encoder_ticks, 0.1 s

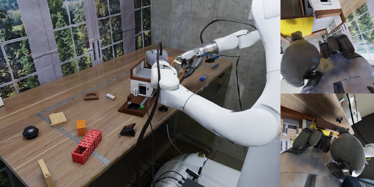R joints -83 -64 -15 -144 -23 -11 6, 332 -24 128, -2 52 -86, -100 -9 -4, 9, tips -63 -151 225, -62 -168 225, -38 -144 129, -10 -143 128, 2 -156 117. L joints 76 26 -3 -121 60 -41 -5, 408 44 170, 33 -48 -81, 79 -34 52, 67, tips -74 125 224, -73 205 224, -30 148 125, -9 148 127, 6 160 114. Camera -58 863 550, 51 -71 -48, -81 -58 0
1103,1324,1872,411,1789,1925,2118,9,-63,-151,225,-62,-168,225,-38,-144,129,-10,-143,128,2,-156,117,2910,2347,2015,669,2726,1583,1991,67,-74,125,224,-73,205,224,-30,148,125,-9,148,127,6,160,114

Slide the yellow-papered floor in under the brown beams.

1109,1327,1863,417,1784,1926,2118,0,-63,-151,225,-62,-168,225,-38,-144,129,-10,-143,128,2,-156,117,2910,2347,2015,669,2727,1583,1991,70,-74,125,224,-73,205,225,-30,148,125,-9,148,127,6,160,114
